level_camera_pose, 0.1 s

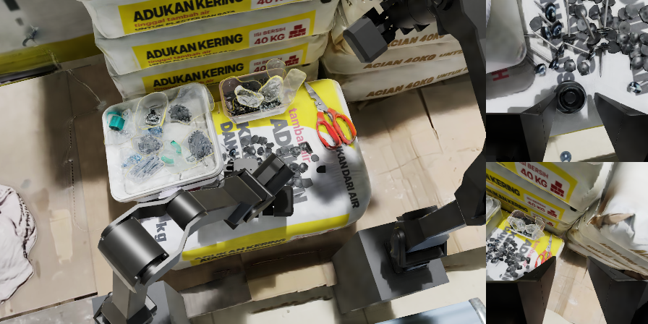R 232 646 508, -13 85 51, 78 -23 58, 39. L 10 990 296, 3 95 33, 100 -4 0, 48. Camera 1025, 0 93 36, 100 0 0
R558661377487585551578477558039 L502747324503595533600496500048

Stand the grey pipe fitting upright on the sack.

R558661377487585551578477558040 L502748324503595532600497500046
